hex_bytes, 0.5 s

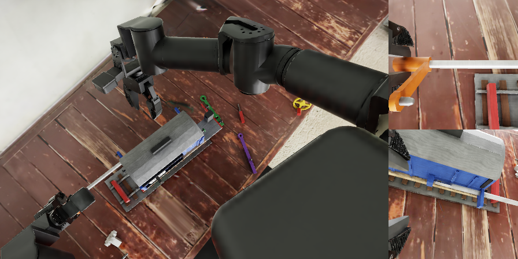R -162 800 277, 4 87 -49, -77 34 54, 70. L -411 856 -13, -21 94 26, 60 33 -73, 22. Camera 953, 0 96 27, 100 0 0

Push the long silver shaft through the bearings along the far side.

8008008008008008002628F67FC803800800800FFF
